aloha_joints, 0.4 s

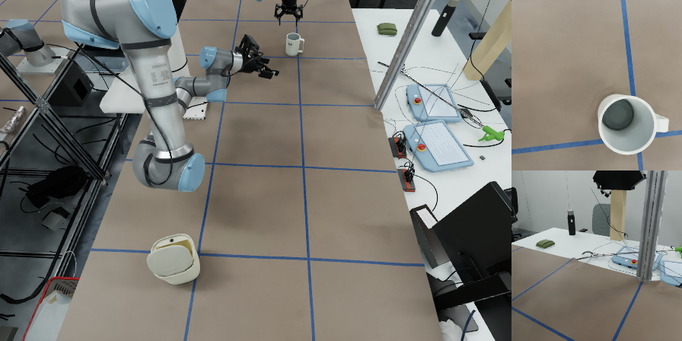R joints 16 -71 115 -45 51 38, 452 -86 278, 80 42 -42, 46 -89 0, 88. L joints -58 -107 -106 -88 -126 -127, 528 423 181, 3 0 -100, 99 -11 3, 88. Camera 437 -1115 1020, -4 56 -83, 100 5 -1
[-1.010, -1.868, -1.854, -1.536, -2.196, -2.222, 1.00, 0.276, -1.234, 2.004, -0.783, 0.897, 0.668, 1.00]

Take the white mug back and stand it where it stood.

[-1.013, -1.868, -1.856, -1.531, -2.199, -2.219, 1.00, 0.276, -1.234, 2.004, -0.783, 0.897, 0.668, 1.00]
